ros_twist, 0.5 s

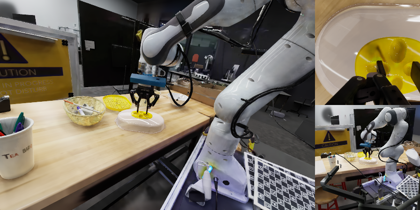R 359 43 75, -1 2 -100, 86 51 1, 39. Camera 47 514 334, 42 -83 -36, -85 -50 16

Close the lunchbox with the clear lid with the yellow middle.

twist: {linear: {x: 0.000, y: -0.001, z: 0.001}, angular: {x: 0.00, y: 0.00, z: -0.01}}
gripper: {position: 0.039}
